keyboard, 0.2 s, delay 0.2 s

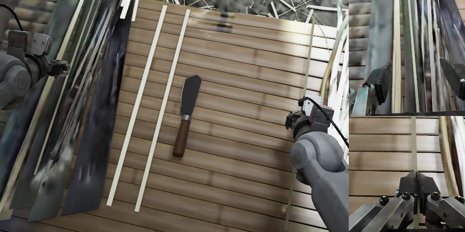R 324 1171 577, 15 75 65, 98 0 -22, 5. L -295 1097 680, 12 80 59, 98 0 -19, 59. Camera 1223, 0 90 44, 100 0 0

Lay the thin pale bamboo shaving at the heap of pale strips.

R> d2 f23 w1 x5
